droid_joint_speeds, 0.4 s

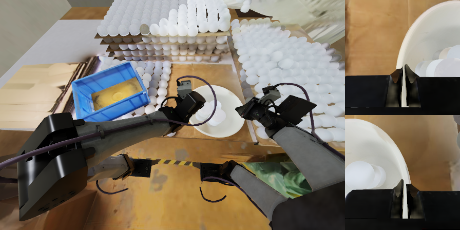R joints -32 74 35 -2 -33 -6, 314 -324 98, 83 12 -55, -4 -96 -27, 4. L joints -50 93 53 1 -31 -41, 320 -52 103, 82 -18 -55, -4 -97 25, 4. Camera 56 6 564, 40 4 -91, 6 -100 -2

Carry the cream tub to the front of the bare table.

[0.00, 0.03, -0.02, 0.04, 0.00, 0.00, 1.00, 0.00, 0.03, -0.02, 0.04, 0.00, -0.02, 1.00]
